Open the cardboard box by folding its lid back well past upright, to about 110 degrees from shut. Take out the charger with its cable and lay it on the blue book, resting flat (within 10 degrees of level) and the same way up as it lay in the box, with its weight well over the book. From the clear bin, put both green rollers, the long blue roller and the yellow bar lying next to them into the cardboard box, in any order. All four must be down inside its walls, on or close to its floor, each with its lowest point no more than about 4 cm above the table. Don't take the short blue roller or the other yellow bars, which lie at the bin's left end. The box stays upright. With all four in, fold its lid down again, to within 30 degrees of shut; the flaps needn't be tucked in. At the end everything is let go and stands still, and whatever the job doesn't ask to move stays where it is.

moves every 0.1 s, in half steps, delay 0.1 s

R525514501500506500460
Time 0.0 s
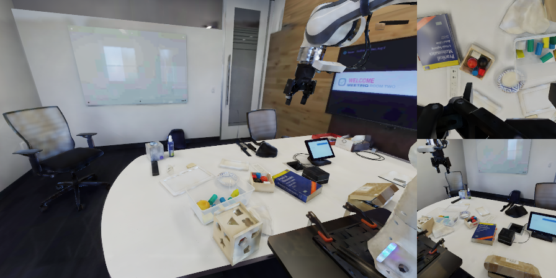C520 R596526433494599509408498460088e644450314

R551528500497512500460
R598554501497522500460
R633572501496530498470
R660584498497536497480
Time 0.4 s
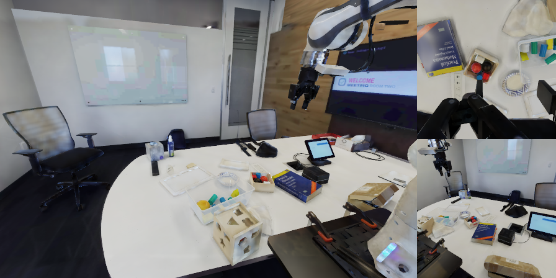C520 R603531433494600507406497466061e644450314

R669588495497538497490
R669588493497540497500
R666586490499540496500
R665586491499538496500
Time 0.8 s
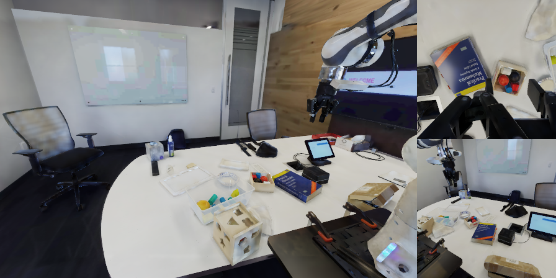C520 R628545434496600505401496485046e644450314

R662588494497538497500
R662592494497538497500
R663594495496538496500
R665596494493538495500
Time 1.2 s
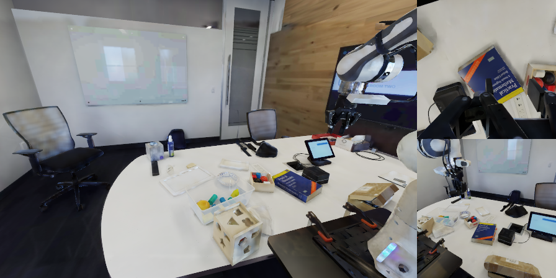C520 R652557432497600504400497505046e644450317

R663596492493538495500
R663596490493538498500
R665596488494538500500
R666596487500536508500
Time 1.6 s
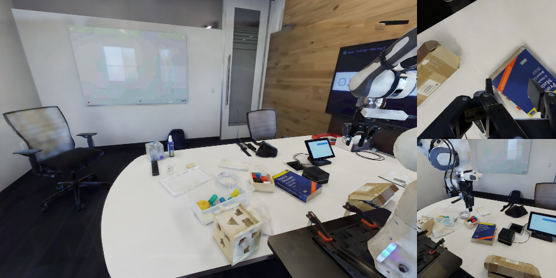C520 R676572430498600502403497526046e646449328

R665596488506536519500
R665596485510536526500
R668596483510534526500
R669598481510534526500
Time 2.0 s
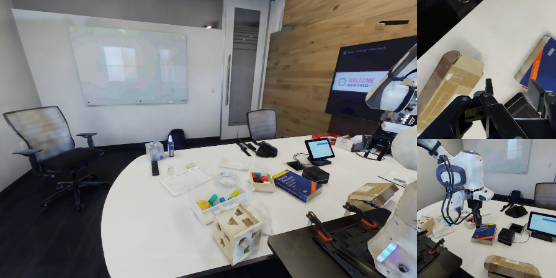C520 R698586425488599506411486544046e651451342

R669602481510534526500
R665604480509532527500
R664606478508532530500
R664606478510532532500
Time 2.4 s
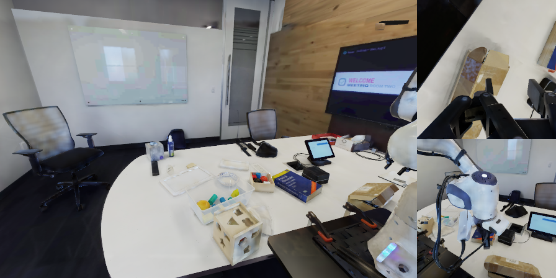C520 R722599419477596515425472560046e661459360

R664606481513532532500
R658606484514530530500
R651606488514530530500
R620606502514526528500
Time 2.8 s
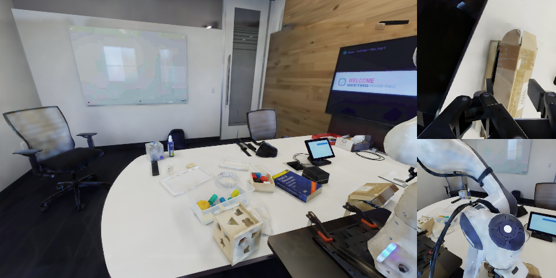C520 R744613412467591525442459571046e678475372

R594606515513522526500
R555598528510514518500
R528586537507506510500
R508568541505502506500
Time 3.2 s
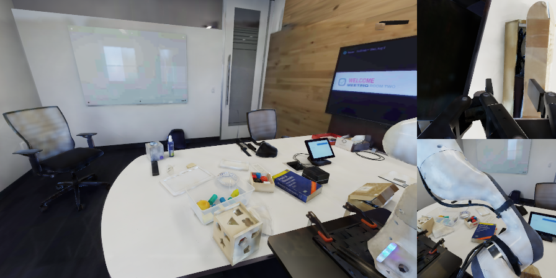C520 R757628410461586533456451575046e694491374

R499550541
R498534534
R499526525
R502522520
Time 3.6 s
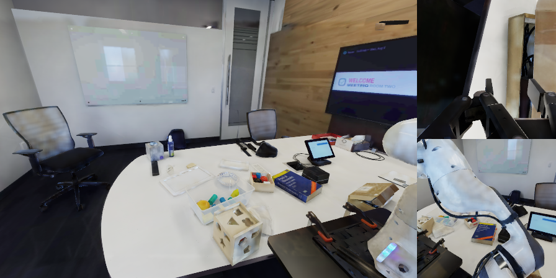C520 R756637414458585533456449574046e697498376

R502520517
R505514514
R508510512
R509506510
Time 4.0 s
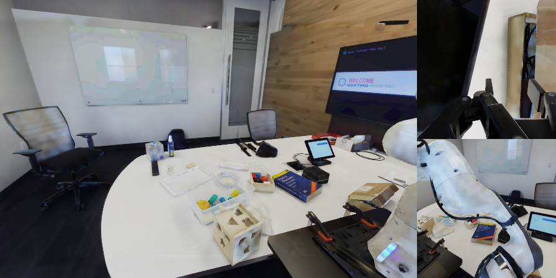C520 R755639415458584534457449574046e697500377

R509504510
R509504510
R508504509
R507504507
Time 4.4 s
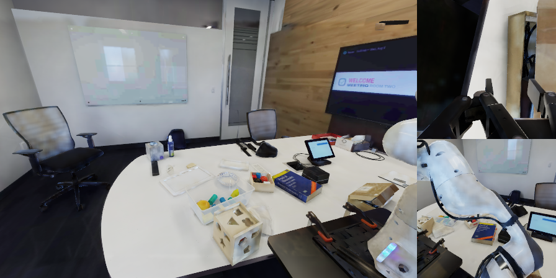C520 R755639416458584534457449574046e697500377

R505504506
R505504506
R505502506
R504502504
R504502502
hold
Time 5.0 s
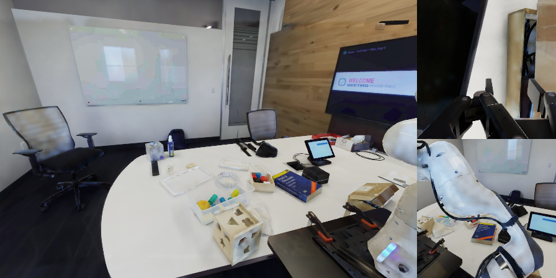C520 R755639416459584535457449574046e697501377

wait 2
R492520512
R482542522
R473558527
R470566530
R475560526
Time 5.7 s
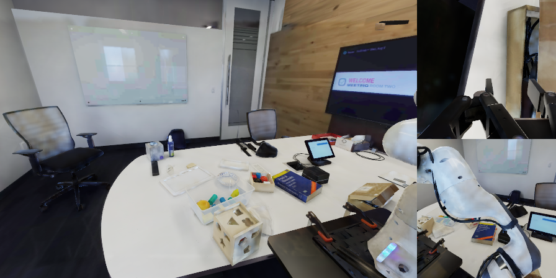C520 R753644419459584536458448574046e698503378

R479550522
R486538518
R489530515
R492522512
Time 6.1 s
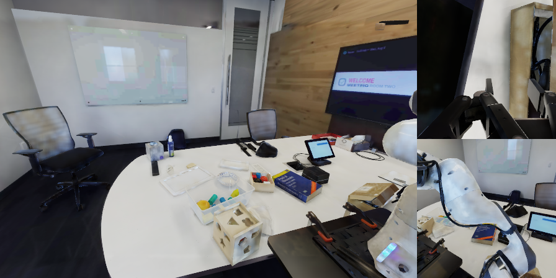C520 R749652423459584536458448574046e698508380

R492518510
R495512507
R497506503
R497486503
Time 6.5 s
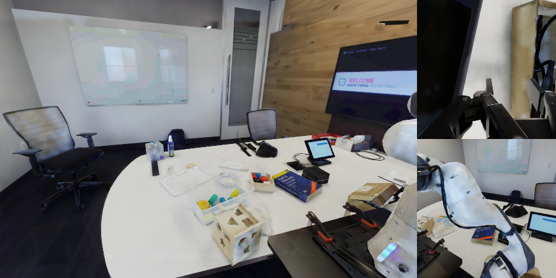C520 R748654424459584536458447574046e698510380

R495466507
R492442510493500493500
R488420514487502485500
R479402516480504481500
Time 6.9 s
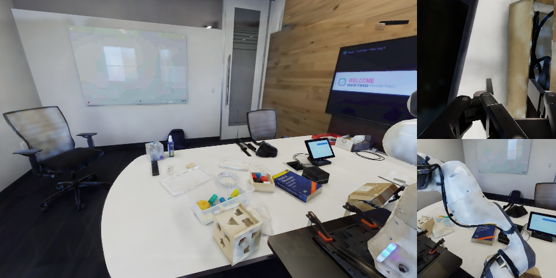C520 R750652426460584536457448574046e697508381

R465392518473504479500
R454392523470504476500
R448394523467504476500
R443404527467504476500
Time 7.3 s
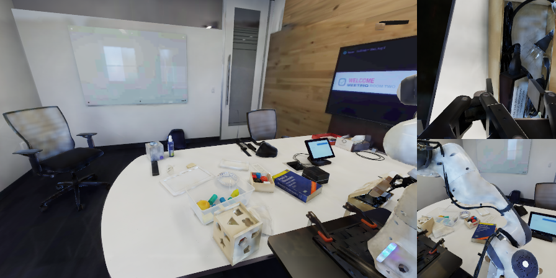C520 R749640433472591529454461579046e687498385

R442412528470504476500
R442424531470502476500
R445432534471502477500
R444444540473502476500
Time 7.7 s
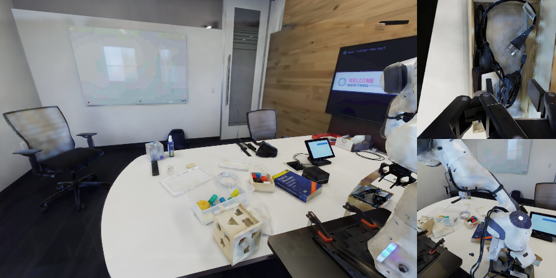C520 R743629442484597517451477584046e673489390

R447452546474504478500
R450464543476502479500
R456472540477502480500
R475480520484502485500
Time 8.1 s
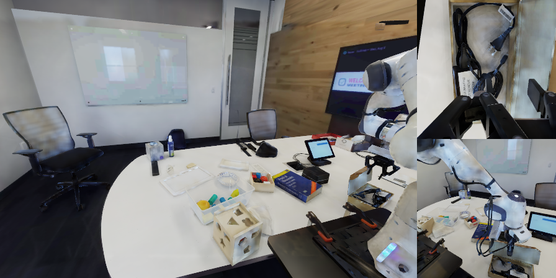C520 R734624452494600506450491586046e661487394

R494488503488502489500
R527498467490502492500
R551504437493502495500
R565510420493500495500
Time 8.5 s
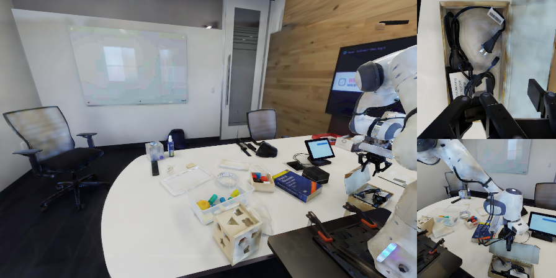C520 R732623454498600503450497587046e657487395

R564512410494498497500
R552518420
R537522434
R519528456
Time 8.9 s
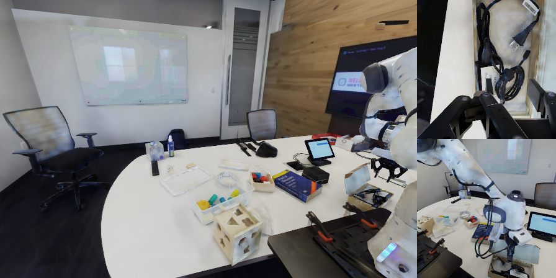C520 R742625443500600501452499587046e661489395

R507530469
R499530482
R496526487
R498520491
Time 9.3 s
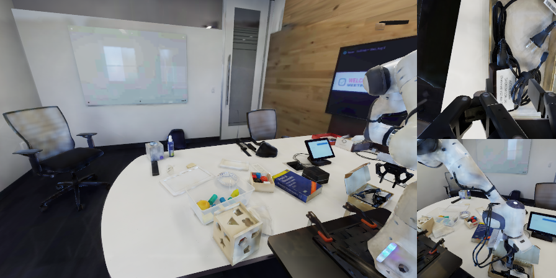C520 R745630439500600500451500587046e664490395

R499516493
R499508496
hold
hold
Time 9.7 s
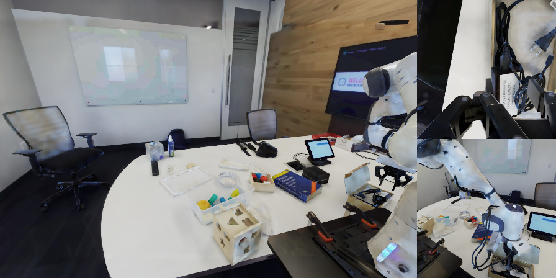C520 R745633438500600499451501587046e665492395

hold
hold
hold
hold
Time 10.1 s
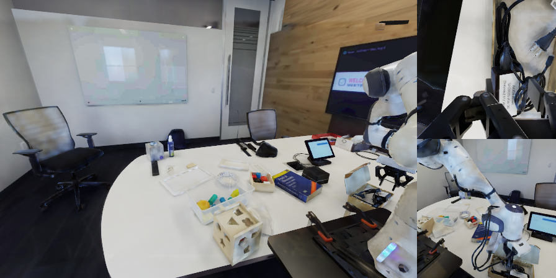C520 R745633438500600500450500587046e665492395

R499496501
R499496501
R499496501
R499496501
R497496500
R497496500
R492526500
R487552501
R486570499
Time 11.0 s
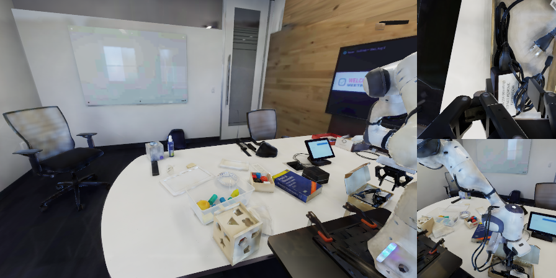C520 R744634438500600501450499587046e666493396

R492568494
R500566494
R506556497
R508550500
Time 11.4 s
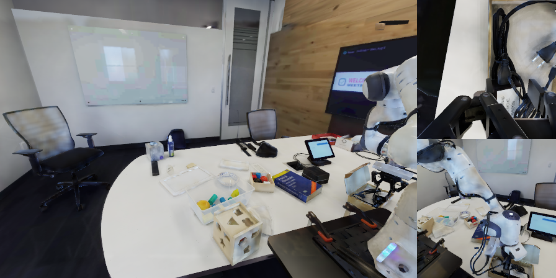C520 R741642437499600501450499587046e667496397

R510544502
R510538502
R507534502
R507532502
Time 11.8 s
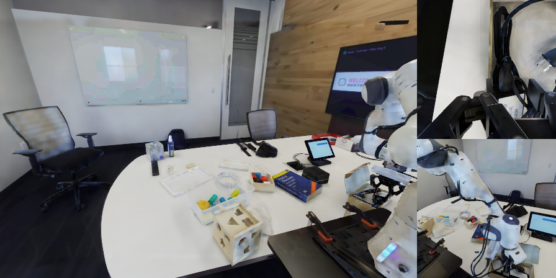C520 R742647437499600501450499587046e669500398

R506532500
R506532500
R507528499
R507522499
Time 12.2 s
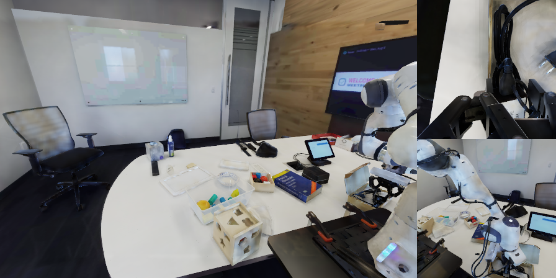C520 R742650438499600501450499587046e670502399

R507518499
R506514497
R504512499
R504512499
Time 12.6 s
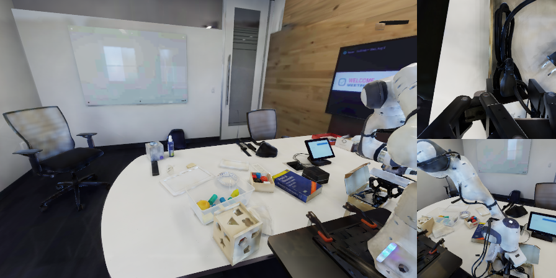C520 R742651438499600501450499587046e670503399

R504512499
R504512499
R504512496
R504512496
R504512496
R504510499
R504508499
R503506500
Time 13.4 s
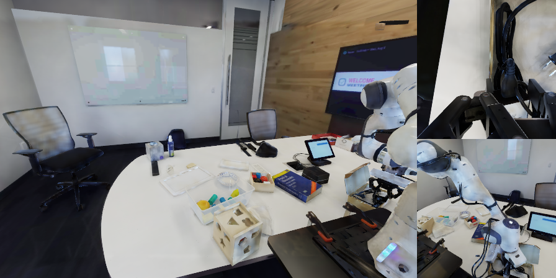C520 R742652438500600501450499587046e670504399

R501504499
R501504499
R501504499
R501504499
R501504499
R501504499
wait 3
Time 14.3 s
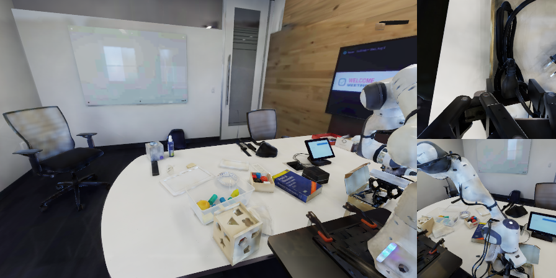C520 R742653438500600500450500587046e670505399

hold
hold
hold
R501498499500498500460
R501498499500498500460
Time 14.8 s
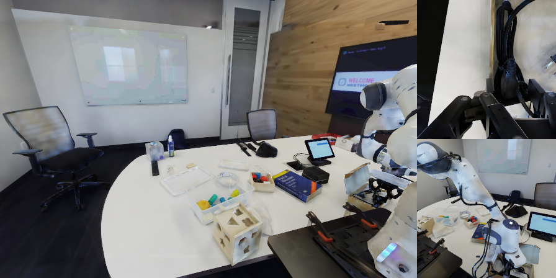C520 R742653438500600500450500587045e670505399

R501498499500498500460
R500498497500500500467
R500498497500500500477
R500498497500500500480
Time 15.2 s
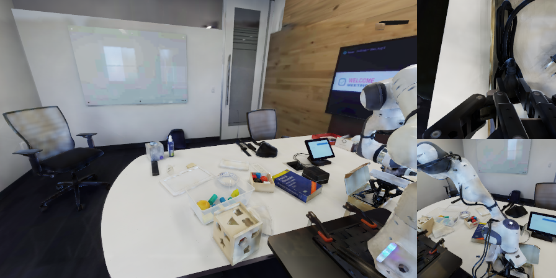C520 R742653438500600500449500586020e670505399

R500498497500500500480
R500498497500500500480
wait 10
R497480497
R492460497
R492436497
R487412501
R484372503
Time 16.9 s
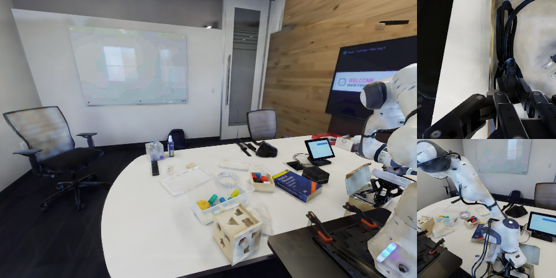C520 R743650437501600500450500586020e669503399

R480342502
R476320497
R472308496498502507490
R456312499498502507490
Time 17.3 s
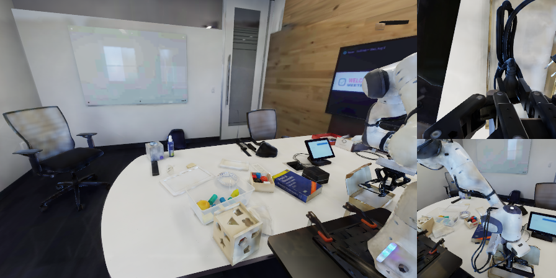C520 R745632438503600501449500586020e664491395

R442318504498502507490
R414360516497480506490
R392398527496458504490
R364442540496440504490
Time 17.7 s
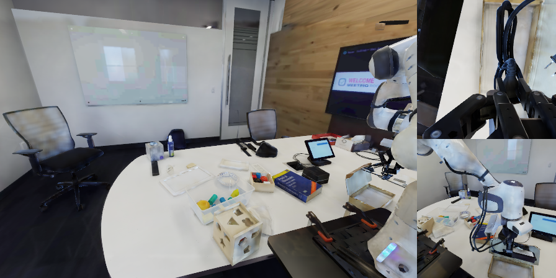C520 R740608441501600502444499583020e657476386

R349470548494428503490
R339486557496422501490
R340490564497418500490
R344490569500416497490
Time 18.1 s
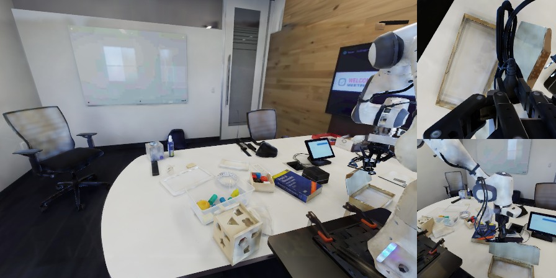C520 R719606449499600500420499559020e650470382

R348488568501416499490
R351486568501418499490
R354484568501418499490
R355484569503418497490
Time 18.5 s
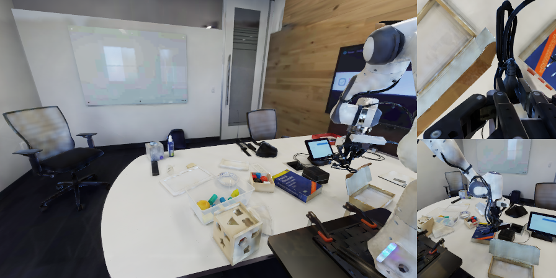C520 R695607459498600499402499521020e644469382

R355484572503418497490
R355486575503418497490
R357486578502418496490
R372498576502420496490
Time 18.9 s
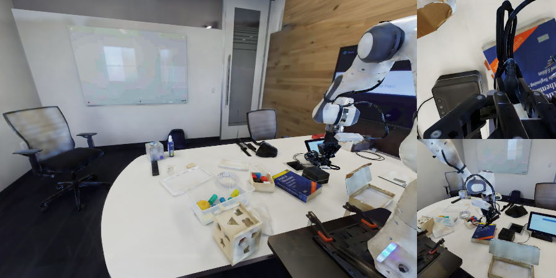C520 R671608469498600500402498480020e639469382

R389512571502422496490
R422554557500444494490
R451590547499466496490
R481618536500484494490
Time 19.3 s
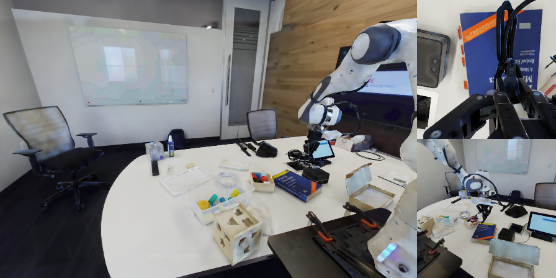C520 R653611476498600500415498448020e636472385

R496630531499492496490
R503614527
R501592528
R498572531
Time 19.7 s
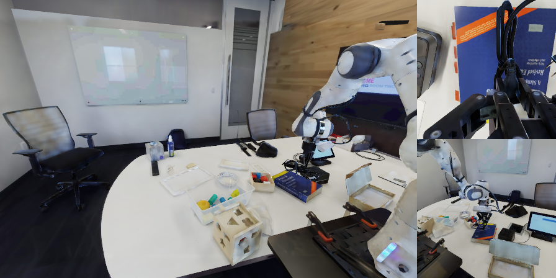C520 R652629476500600498417499444020e635482394

R494558532
R491550529
R490546528
R490538525
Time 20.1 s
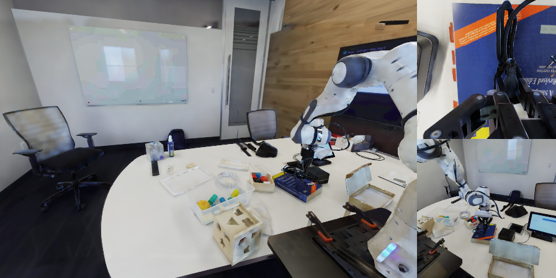C520 R653638477501600498418500443020e635489399

R492532524
R492526524
R490520522
R490512522
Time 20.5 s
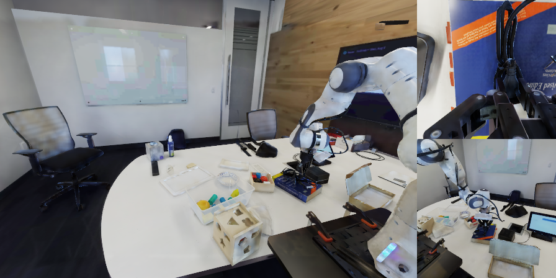C520 R653643477501600498418500443020e636493401

R489506521
R489502521
R491498519
R491498519
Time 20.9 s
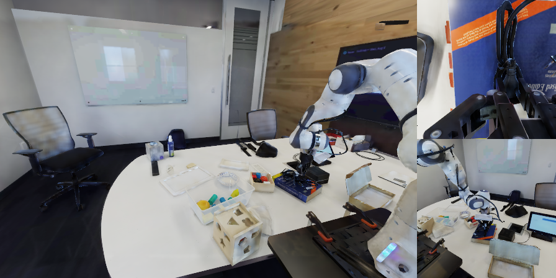C520 R653645478501600499418500443020e636494401

R491498519
R489500518
R489500518
R491500517
R491500517
R491500517
R491500517
R489500518
R492500515
R494500511
R495500507
R497500506
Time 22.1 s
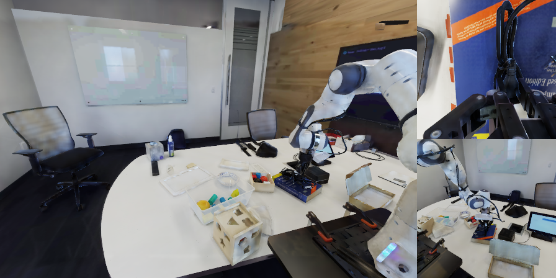C520 R652645479500600499418500443020e636494402

R497500506
R497500506
R497500503
hold
hold
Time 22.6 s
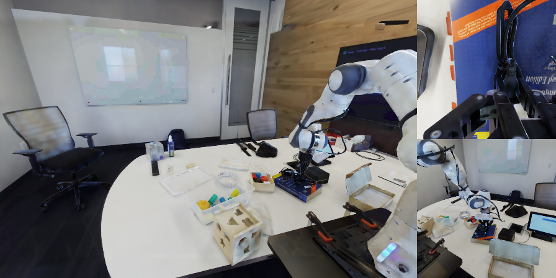C520 R652645480500600500418500443020e636495402

hold
hold
R499500499500500500528
R499500499500500500528
R499500499500500500528
